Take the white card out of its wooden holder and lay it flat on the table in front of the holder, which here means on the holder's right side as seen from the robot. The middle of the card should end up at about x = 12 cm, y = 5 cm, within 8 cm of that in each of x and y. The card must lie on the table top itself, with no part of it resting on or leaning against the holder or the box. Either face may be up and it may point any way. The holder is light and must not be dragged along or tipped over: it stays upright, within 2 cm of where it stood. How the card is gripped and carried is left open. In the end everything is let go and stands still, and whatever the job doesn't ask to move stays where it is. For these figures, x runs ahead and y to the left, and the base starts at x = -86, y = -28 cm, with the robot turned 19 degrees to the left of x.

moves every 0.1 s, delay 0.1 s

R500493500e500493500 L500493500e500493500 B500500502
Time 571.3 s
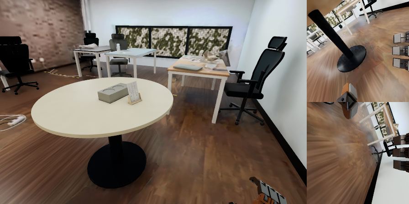C526 R616683356485580558401491486114e612641241 L403693339470527591595502531121e391639247 E500526

R501488498e500486499 L502484502e501486501
R501484498e500482499 L503479502e501482501
R501484499e500482499 L502480501e501482501
R501483499e499482499 L502481501e501482501
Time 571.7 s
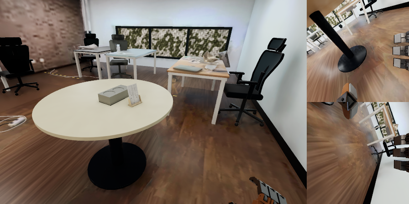C526 R616683356485580557401491486114e612642241 L403694338469527591595503531121e391640247 E500526

R501483499e500482499 L501480501e501482501
R501483498e500482499 L501480501e500482501
R501484499e500482500 L502481502e500482501
R500483499e499482500 L502480502e501482501
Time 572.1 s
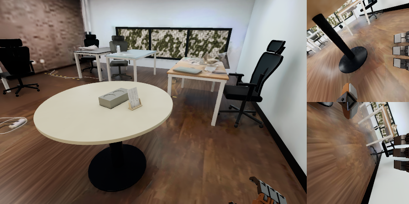C526 R616683356485580558401491486114e612642241 L403694338469527591595503531121e391640247 E500526

R501483499e499482499 L502480501e501482501
R500483499e500482499 L502480501e501482501
R501483499e500482500 L502481501e501482501
R501483499e500482500 L501481502e500482501
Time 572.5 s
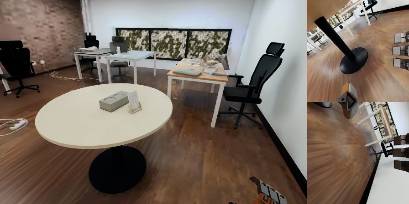C526 R616683356485580558401491486114e612642241 L403694338469527591595503531121e391640247 E500526

R501484498e500482499 L501480501e500482501
R501484498e500482499 L502480501e501482501
R500483499e499482500 L502480501e501482501
R501483499e499482500 L502480502e501482501
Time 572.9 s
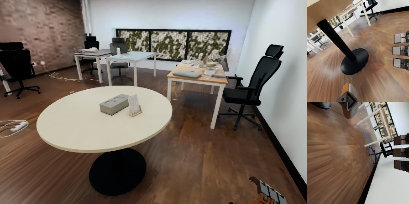C526 R616683356485580558401491486114e612642241 L403694338469527591595503531121e391640247 E500526

R501483499e500482499 L502480502e500482501
R501483499e500482499 L501481501e500482501
R500483499e500482500 L502481501e501482501
R500484499e500482500 L502480501e501482501
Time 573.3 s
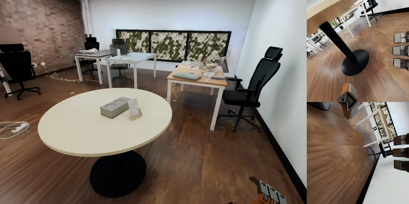C526 R616683356485580558401491486114e612642241 L403694338470527591595503531121e391640247 E500526

R501484499e499482499 L501480501e501482501
R501483499e499482499 L501481501e501482501
R501483498e500482499 L502480502e500481501
R501483499e500482499 L502480502e500482501
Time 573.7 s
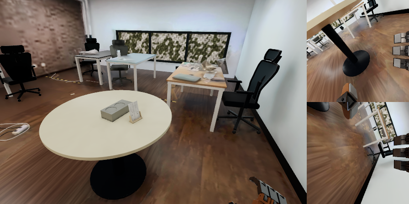C526 R616683356485580558401491486114e612642241 L403693338469527591595503531121e391640247 E500526

R500483499e500482500 L501480501e501482501
R501483499e500482500 L501481501e501482501
R501483499e500482499 L502481501e501482501
R501483499e499482499 L502480501e501482501
